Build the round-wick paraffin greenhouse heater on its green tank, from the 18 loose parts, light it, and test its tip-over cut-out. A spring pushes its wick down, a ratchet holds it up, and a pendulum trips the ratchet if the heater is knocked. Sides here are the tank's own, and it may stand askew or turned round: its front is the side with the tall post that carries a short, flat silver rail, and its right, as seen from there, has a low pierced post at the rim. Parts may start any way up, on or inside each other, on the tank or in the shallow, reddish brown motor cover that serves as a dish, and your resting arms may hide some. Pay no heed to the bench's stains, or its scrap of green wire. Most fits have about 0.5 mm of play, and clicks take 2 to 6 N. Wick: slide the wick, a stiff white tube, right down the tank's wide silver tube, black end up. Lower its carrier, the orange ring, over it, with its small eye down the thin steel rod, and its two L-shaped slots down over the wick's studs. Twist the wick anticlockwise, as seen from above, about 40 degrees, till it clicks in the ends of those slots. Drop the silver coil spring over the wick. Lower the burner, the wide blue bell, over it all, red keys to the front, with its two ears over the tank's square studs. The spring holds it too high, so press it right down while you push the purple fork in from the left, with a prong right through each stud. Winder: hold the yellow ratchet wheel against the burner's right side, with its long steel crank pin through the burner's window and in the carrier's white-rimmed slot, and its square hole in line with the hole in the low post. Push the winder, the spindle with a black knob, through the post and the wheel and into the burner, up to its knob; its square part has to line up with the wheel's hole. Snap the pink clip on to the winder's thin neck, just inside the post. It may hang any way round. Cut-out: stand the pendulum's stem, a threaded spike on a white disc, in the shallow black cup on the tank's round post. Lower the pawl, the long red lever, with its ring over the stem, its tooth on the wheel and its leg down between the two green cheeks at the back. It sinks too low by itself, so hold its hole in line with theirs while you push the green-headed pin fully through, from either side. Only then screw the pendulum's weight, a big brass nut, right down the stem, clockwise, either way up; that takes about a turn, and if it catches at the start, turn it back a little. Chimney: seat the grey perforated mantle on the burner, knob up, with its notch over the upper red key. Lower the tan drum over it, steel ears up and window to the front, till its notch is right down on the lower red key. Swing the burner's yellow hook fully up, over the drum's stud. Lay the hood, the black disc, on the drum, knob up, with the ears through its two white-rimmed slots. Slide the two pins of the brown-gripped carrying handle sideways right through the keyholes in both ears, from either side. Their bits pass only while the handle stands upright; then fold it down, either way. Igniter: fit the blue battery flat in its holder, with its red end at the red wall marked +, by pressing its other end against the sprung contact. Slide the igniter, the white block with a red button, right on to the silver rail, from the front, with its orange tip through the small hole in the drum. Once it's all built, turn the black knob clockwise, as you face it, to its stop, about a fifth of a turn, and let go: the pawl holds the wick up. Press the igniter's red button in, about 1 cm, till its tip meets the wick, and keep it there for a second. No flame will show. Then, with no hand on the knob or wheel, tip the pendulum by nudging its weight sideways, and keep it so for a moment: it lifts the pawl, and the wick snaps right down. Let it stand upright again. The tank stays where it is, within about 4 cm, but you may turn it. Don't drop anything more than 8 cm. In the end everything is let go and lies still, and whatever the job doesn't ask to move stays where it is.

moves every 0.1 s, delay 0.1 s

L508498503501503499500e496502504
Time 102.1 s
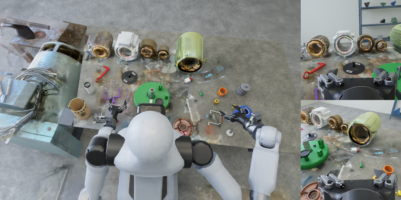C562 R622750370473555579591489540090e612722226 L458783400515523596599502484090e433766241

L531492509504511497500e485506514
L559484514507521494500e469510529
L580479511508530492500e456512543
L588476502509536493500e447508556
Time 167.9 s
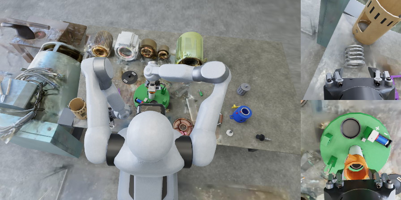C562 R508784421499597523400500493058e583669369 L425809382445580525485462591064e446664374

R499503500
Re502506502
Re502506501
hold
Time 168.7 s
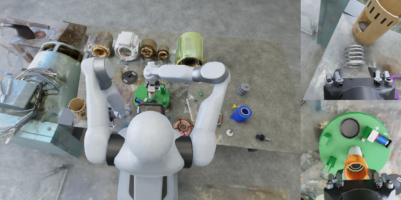C562 R507785421498597523400500493058e583671370 L425809382445580525485462591064e446664374

R500505500
R499505500e503511503
R499506500e504513503
R499506499
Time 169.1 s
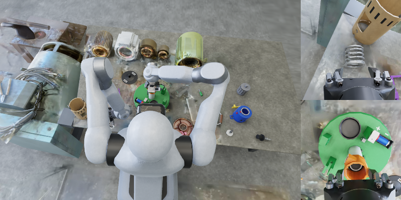C562 R507788421499597523400500493058e583674371 L425809382445580525485462591064e446664374

R500505500
R500504500
R500505500
R500506500e503510502
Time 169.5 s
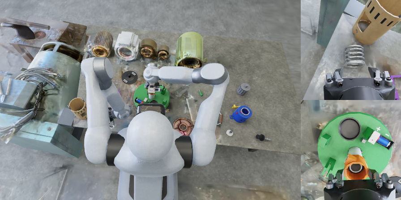C562 R507789421498597523400500493058e584676371 L425809382445580525485462591064e446664374

R500506500e503511502
R499505499
R500504500
R500505500
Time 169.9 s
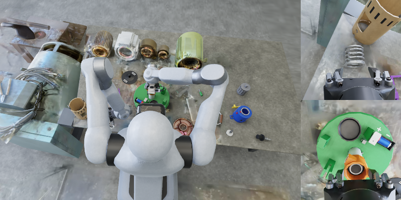C562 R507791421499597523400500493058e585679372 L425809382445580525485462591064e446664374

R500506500
R500506500e502510502
R500505500e503511502
R499505499
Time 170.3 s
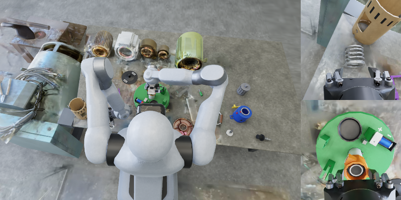C562 R507793421499597523400500493058e585681372 L425809382445580525485462591064e446664374

R499505500
R500505500
R500505500
R500506500
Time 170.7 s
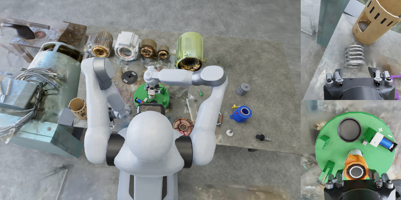C562 R507795421498597523400500493058e585683373 L425809382445580525485462591064e446664374

R499506500e502510501
R500506500e502511501
R500505499
R500504500
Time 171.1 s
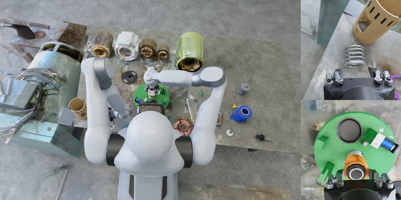C562 R507797421499597523400500493058e586686373 L425809382445580525485462591064e446664374

R499505500
R499505500
R500505500
R500506500e502509501
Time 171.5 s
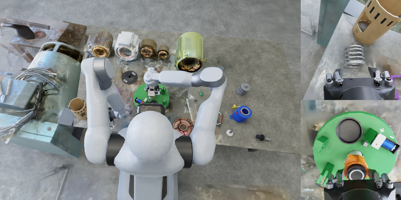C562 R507798421498597523400500493058e586687373 L425809382445580525485462591064e446664374

R500506500e502510501
R500505499
R500504500
R500505500
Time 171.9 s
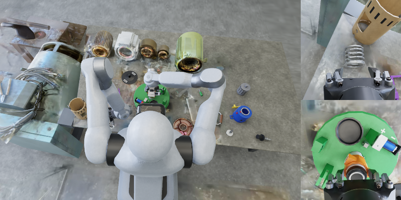C562 R507800421499597523400500493058e586690373 L425809382445580525485462591064e446664374

R500506500
R500506500
R500506500
R500505500e501510501
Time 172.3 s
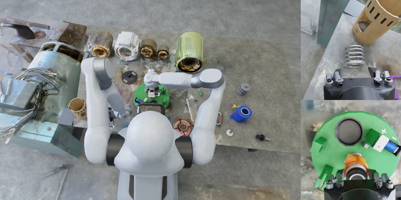C562 R507803421498597523400500493058e586691374 L425809382445580525485462591064e446664374

R500505500e502511500
R499505499
R500505500
R500505500
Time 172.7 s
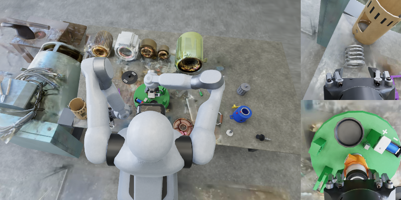C562 R507804421498597523400500493058e586694374 L425809382445580525485462591064e446664374

R500506500
R500506500
R500506500
R500506500
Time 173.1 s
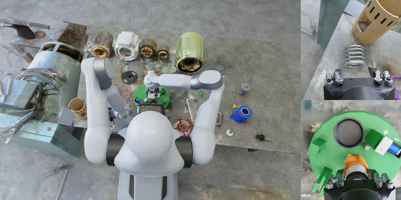C562 R507806421498597523400500493058e586695374 L425809382445580525485462591064e446664374

R500505500e501509500
R500505500e502510500
R499505499
R500505500
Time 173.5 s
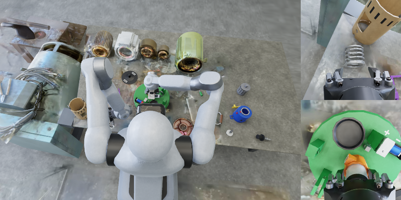C562 R507808421498597523400500493058e587698374 L425809382445580525485462591064e446664374

R500505499
R500505498
R500505498
R500504498
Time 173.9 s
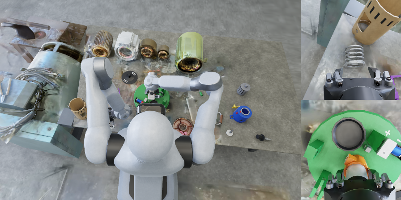C562 R507809421498597523400500493058e587699374 L425809382445580525485462591064e446664374

R500503498
R500503498
R500503498
R500503498
R500503498
R500503498
R500500500
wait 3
R500501500500500500518
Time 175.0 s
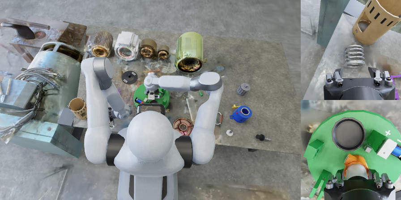C562 R507810421498597523400500493058e587699374 L425809382445580525485462591064e446664374

R500501500500500500518
R500500500500500500516
R499500500500500500505
hold
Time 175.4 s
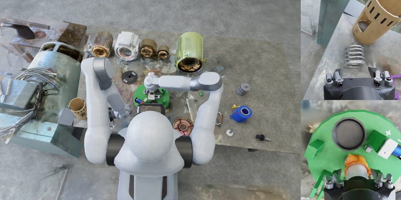C562 R508810421499597523400500493075e587698374 L425809382445580525485462591064e446664374

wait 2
R500484495
R500468491
R498459492
R499460491
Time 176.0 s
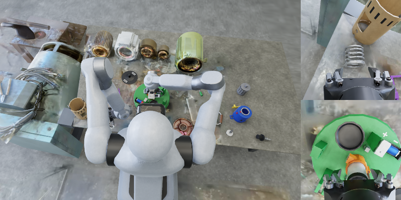C562 R508800418499597523400500494075e588694373 L425809382445580525485462591064e446664374

R499476495
R499492499
hold
hold
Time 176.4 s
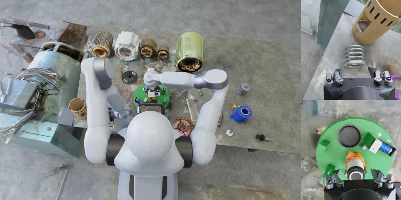C562 R507794417498597523400500493075e590690372 L425809382445580525485462591064e446664374

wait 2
R501493502500499500500e502496499
R500480505500496500500e503490497
R499475507500495500500e503487497
R499484505e502493498
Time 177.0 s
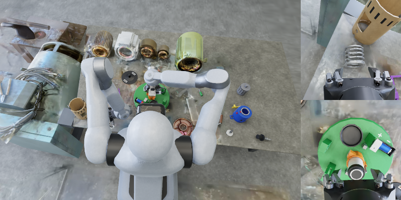C562 R508790417498597522401500489075e591688371 L425809382445580525485462591064e446664374

R500495502
hold
hold
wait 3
R500502501500500500490
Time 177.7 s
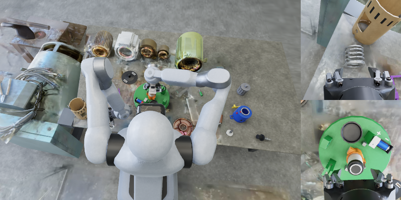C562 R507787418498597523401500488075e591687371 L425809382445580525485462591064e446664374

R500504501500500500490
R500505502500500500493
R499505501e495493501
R499506501e494492501
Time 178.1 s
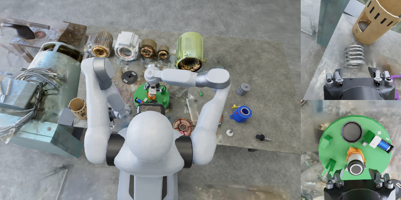C562 R507789418497597522401500488066e591687371 L425809382445580525485462591064e446664374

R500504503
R501504503
R500503502
R499504501
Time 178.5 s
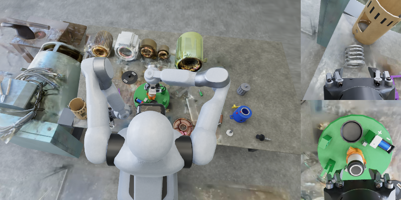C562 R508790419498597523401500488066e590686372 L425809382445580525485462591064e446664374

R499505501
R499506501
R500506501
R500506501
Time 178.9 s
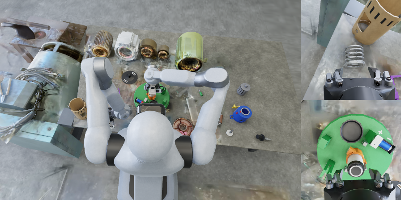C562 R507792420498597523401500488066e589686372 L425809382445580525485462591064e446664374

R499506501
R499506501
R499506501
R500506502
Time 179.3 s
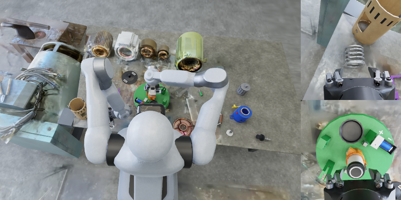C562 R507793420498597523401500488066e589688372 L425809382445580525485462591064e446664374

R500506501
R500505501
R499505501
R499506502
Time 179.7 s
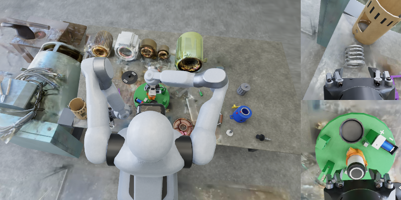C562 R508795420498597523401500488066e589689372 L425809382445580525485462591064e446664374

R499506501
R500505501
R499503501501500500460
R500502500501500500460
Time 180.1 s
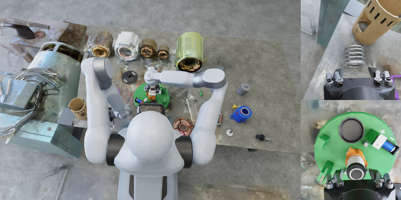C562 R507797421498597523401500488060e588689373 L425809382445580525485462591064e446664374

R499502499500499500460
R500502499499499500460
R500502499499500500460
R500502499500500500460
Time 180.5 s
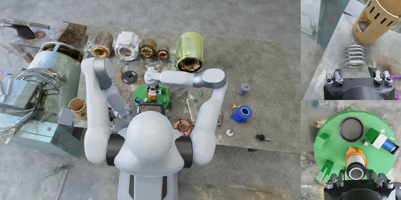C562 R507797421497597523401500488047e588689373 L425809382445580525485462591064e446664374

R500502498
R500502498
R500502499
hold
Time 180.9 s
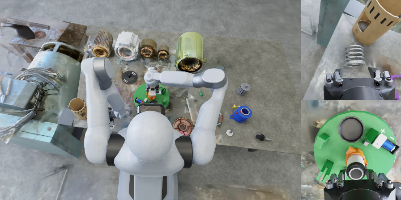C562 R507797421497597524401500488047e588689373 L425809382445580525485462591064e446664374

R500502499
R500502499
R500502499
R500501499
R500501499499494500490
R500501499499488500490
R500501499500485500490
R500501498500483500490
R500501498500482500490
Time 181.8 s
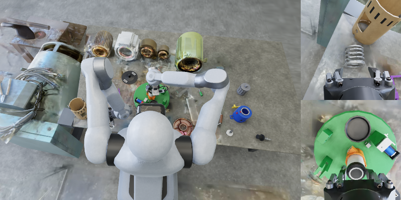C562 R507797421493597522405500469047e591689372 L425809382445580525485462591064e446664374

R500501499500482500490
R500502499500483500490
R501501499500484500490
R501501499500486500490e498485498
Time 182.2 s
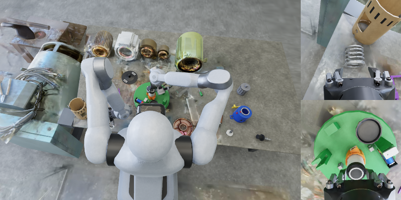C562 R507797420487597520416501445047e594687370 L425809382445580525485462591064e446664374

R501501499499488500490e494480499
R501502499499490499490
R501502499500491499490
R501501499500492499490e492483499
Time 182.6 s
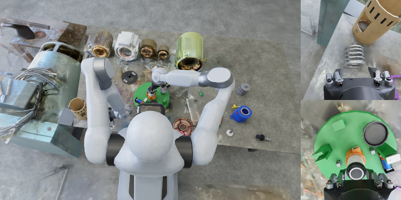C562 R508797419484597517427500431047e593683369 L425809382445580525485462591064e446664374

R501501499500493500490e489478499
R502501499500493499490
R502501499500493500490
R501501499500493500490e489483499
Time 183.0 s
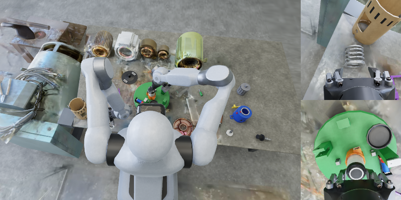C562 R508797419482597516435501424047e590677369 L425809382445580525485462591064e446664374

R500500500500500500490
R500500500500500500490
hold
hold
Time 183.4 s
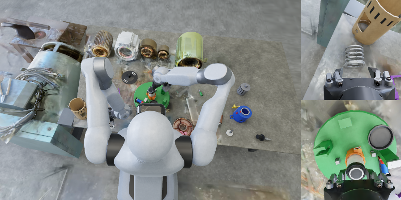C562 R508797419481597515438500422047e588674369 L425809382445580525485462591064e446664374

R500500500500500500519
R500500500500500500519
R500500500500500500516
R499500500500500500505
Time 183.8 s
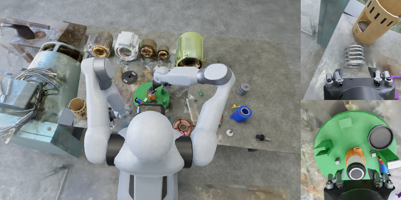C562 R508797419481597515438500422062e588674369 L425809382445580525485462591064e446664374

hold
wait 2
R504480496
R508461493
R505469499e502471487
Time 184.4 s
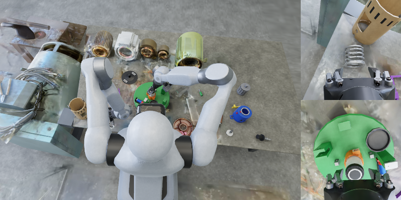C562 R510790417481597514438499422065e589671367 L425809382445580525485462591064e446664374

R500489501e495484495
R502500499
hold
hold
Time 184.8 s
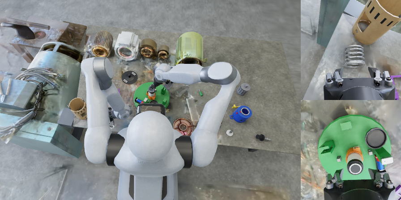C562 R510788417481597515438500422065e590665365 L425809382445580525485462591064e446664374

L497502500502500501500
L495503500504500501500
L493505497504500501500e486514504
L493505496504500501500e482515504
L494506494504499500500
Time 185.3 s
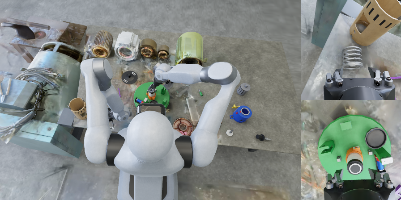C562 R510787417481597515438500422065e590665365 L423809383444577530487456589064e444668375

L495505496504499500500
L493505496504499501500
L495504497e485513502
L496505497e482510500
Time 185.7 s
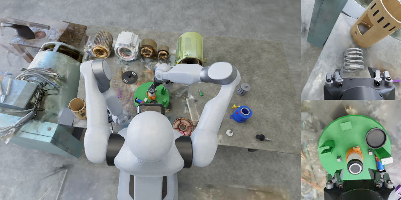C562 R510787417481597515438500422065e590665365 L421811382443575534486450585064e441672376

L497506500
L496506502
L495506502
L495506501
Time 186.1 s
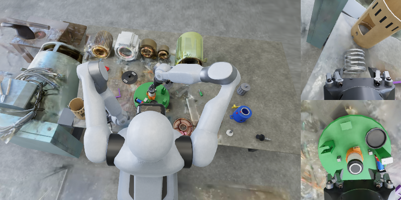C562 R510787417481597515438500422065e590665365 L420813383443575534486450585064e437675376

L495506501
L495506501
L495506502
L495506502
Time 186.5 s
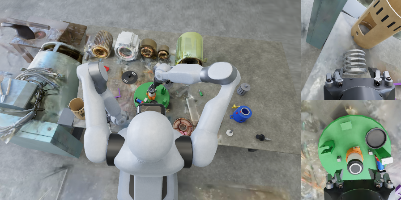C562 R510787417481597515438500422065e590665365 L418815384443575534486450585064e437677377

L496505501
L498503499500500500460
L499501499500500500460
L499501499500500500460
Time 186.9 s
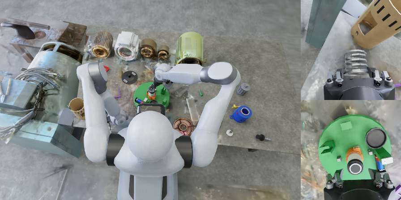C562 R510787417481597515438500422065e590665365 L417816384443575535486450585059e436678377

L499501499500500500460
L499501499500500500460
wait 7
R512495505500504501500e508496495
R540481514500514504500e527487480
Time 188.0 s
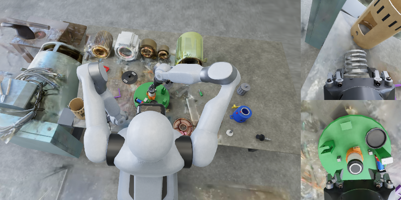C562 R511787417481597515437500422065e592664363 L417816384443574535486450585059e436678377

R568465522501525507500e545479463
R579458521501530510500e552479452
R567463512500527511500e546485453
R543477505500517508500e530493467
